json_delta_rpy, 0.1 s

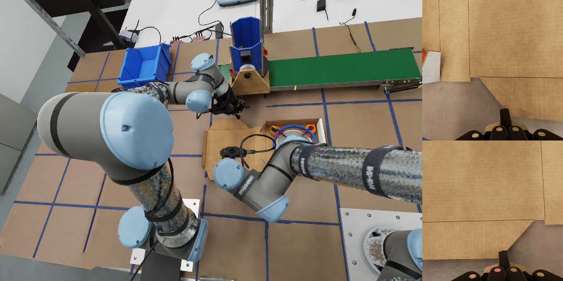R 205 98 43, 20 1 -98, 3 -100 0, 0. L 484 109 43, -14 -30 -95, -3 96 -29, 0. Camera -2 2 859, 40 24 -89, 9 -97 -22

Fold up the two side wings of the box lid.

{"right": {"position": {"x": -2.3, "y": 4.6, "z": -0.4}}, "left": {"position": {"x": 2.0, "y": 4.5, "z": -0.3}}}
